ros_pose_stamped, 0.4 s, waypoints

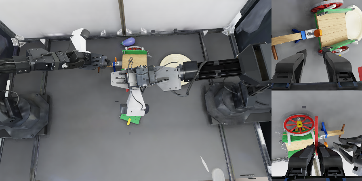R 84 -11 196, 33 22 -92, 0 97 23, 4. L 190 80 131, 29 -60 -74, -22 -80 56, 30. Camera -162 -30 810, 31 -1 -95, -6 -100 -1
right_pose: {position: {x: 0.0842, y: -0.0113, z: 0.1960}, orientation: {x: 0.020, y: 0.979, z: 0.116, w: 0.169}}
right_gripper: {position: 0.0041}
left_pose: {position: {x: 0.1898, y: 0.0804, z: 0.1307}, orientation: {x: 0.932, y: -0.059, z: 0.175, w: 0.313}}
left_gripper: {position: 0.0301}

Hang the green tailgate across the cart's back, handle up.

right_pose: {position: {x: 0.0842, y: -0.0114, z: 0.1959}, orientation: {x: 0.020, y: 0.979, z: 0.116, w: 0.169}}
right_gripper: {position: 0.0000}
left_pose: {position: {x: 0.2004, y: 0.0883, z: 0.1218}, orientation: {x: 0.939, y: 0.159, z: 0.071, w: 0.297}}
left_gripper: {position: 0.0299}
